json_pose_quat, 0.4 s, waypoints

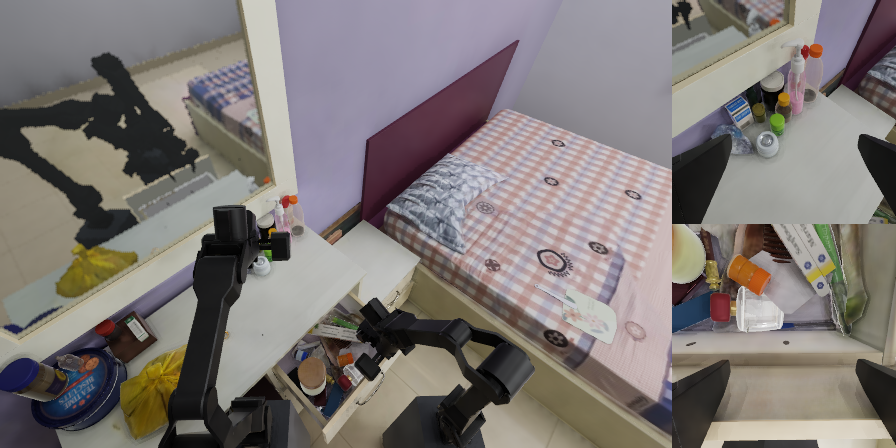R 193 -82 -43, 11 11 -99, 71 -71 0, 86. L 358 233 289, 77 1 -64, 1 -100 0, 86. Camera -97 46 885, 64 -1 -77, -2 -100 0
{"right": {"position": [0.193, -0.082, -0.043], "rotation": [0.031, -0.922, -0.380, -0.071], "gripper": 0.086}, "left": {"position": [0.358, 0.233, 0.289], "rotation": [0.005, -0.905, -0.006, -0.426], "gripper": 0.086}}

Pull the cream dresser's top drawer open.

{"right": {"position": [0.176, -0.100, -0.044], "rotation": [0.026, -0.922, -0.381, -0.062]}, "left": {"rotation": [0.006, -0.905, -0.006, -0.426]}}
